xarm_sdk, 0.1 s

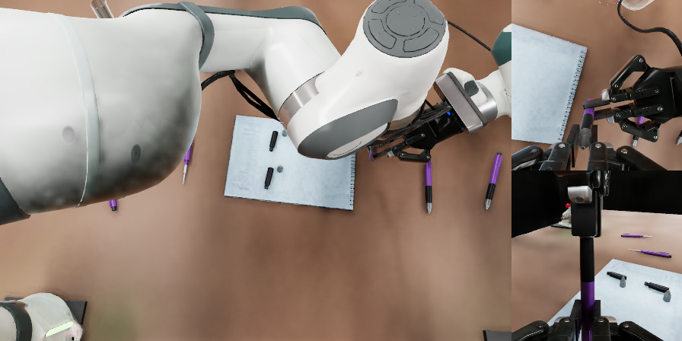R 396 -152 107, -41 86 -30, 90 43 0, 14. L 382 -121 189, 13 -28 -95, 20 -93 30, 14. Camera 111 90 748, 33 2 -94, 6 -100 0
right.set_servo_cartesian([396.2, -151.8, 107.3, -179.8, -72.4, 115.2])
right.set_gripper_position(132)
left.set_servo_cartesian([382.5, -120.7, 189.3, 162.6, -4.0, 13.3])
left.set_gripper_position(134)

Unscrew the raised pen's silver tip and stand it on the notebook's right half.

right.set_servo_cartesian([396.0, -151.6, 107.1, -179.8, -72.4, 115.2])
right.set_gripper_position(0)
left.set_servo_cartesian([380.8, -117.6, 199.6, 162.3, -3.0, 16.4])
left.set_gripper_position(3)
